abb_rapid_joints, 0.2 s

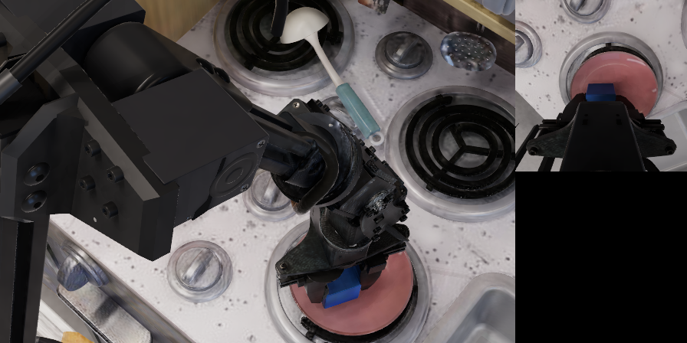R joints -9 17 40 6 30 -73, 255 -45 47, 1 0 -100, 85 -52 0, 29. Camera 32 -158 667, 36 31 -88, 66 -75 0
MoveAbsJ [-9.2,17.4,40.2,5.5,30.0,-72.6], vmax, fine, tool0;
g_MoveTo 29.3;

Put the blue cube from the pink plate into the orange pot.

MoveAbsJ [-9.2,17.4,40.2,5.5,29.9,-72.7], vmax, fine, tool0;
g_MoveTo 0.0;
